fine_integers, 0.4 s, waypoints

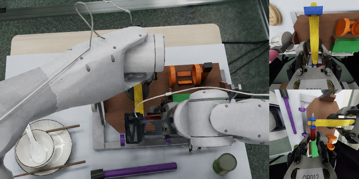R 359 -11 227, 29 34 -90, 95 0 31, 22. L 470 32 218, 17 -1 -99, 0 -100 1, 43. Camera 129 62 1014, 37 -3 -93, -7 -100 0
35851,-1089,22659,-20885,-22021,-7105,2163,46980,3229,21773,31233,-38,2685,4295

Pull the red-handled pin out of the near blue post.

35735,-1600,22659,-20862,-21986,-7087,0,46980,3231,21754,31239,-50,2669,4226
